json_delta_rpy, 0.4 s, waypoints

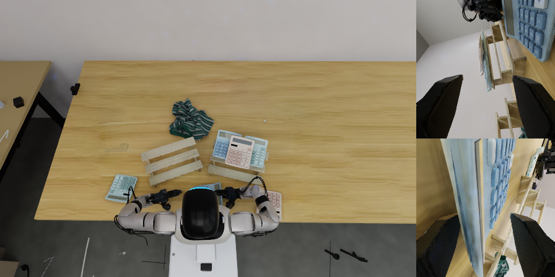R 194 -58 30, 11 88 -47, -5 47 88, 45. L 189 124 84, 27 -96 2, 25 5 -97, 46. Camera -166 -20 1192, 51 0 -86, 0 -100 0

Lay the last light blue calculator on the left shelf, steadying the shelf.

{"right": {"position": {"x": -3.6, "y": 3.8, "z": -2.0}, "rotation": {"roll": -0.2, "pitch": 0.4, "yaw": 0.8}, "grip": 0.55}, "left": {"position": {"x": -0.3, "y": 0.0, "z": -0.2}, "rotation": {"roll": -0.1, "pitch": 0.0, "yaw": 0.0}}}
